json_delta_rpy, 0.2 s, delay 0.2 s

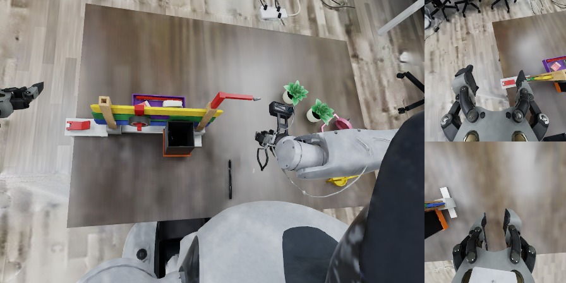R 350 -184 130, 49 -4 -87, -18 -98 -6, 39. L 435 489 269, 81 -16 -56, -19 -98 0, 86. Camera 141 208 875, 24 -26 -94, -6 -96 26

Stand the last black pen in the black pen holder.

{"right": {"position": {"x": -13.1, "y": 13.8, "z": -7.7}, "rotation": {"roll": 0.0, "pitch": 2.2, "yaw": 1.4}, "grip": 0.33}}
